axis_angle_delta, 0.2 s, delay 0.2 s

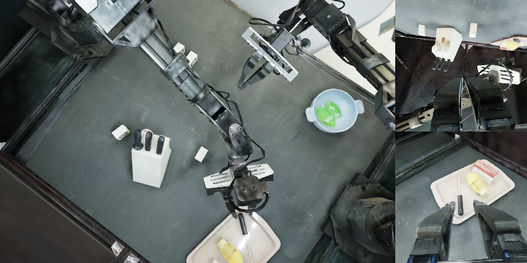R 171 168 98, 60 65 -47, 73 -68 1, 26. L -65 -8 146, 90 -14 -40, 6 98 -20, 0. Camera 159 27 763, -12 -8 -99, -58 81 0

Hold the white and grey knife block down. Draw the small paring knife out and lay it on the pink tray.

right position: -0.5 0.3 1.9; rotation: 0.94 0.04 0.35 1.6; gripper: 2.8
left position: 0.0 0.0 0.0
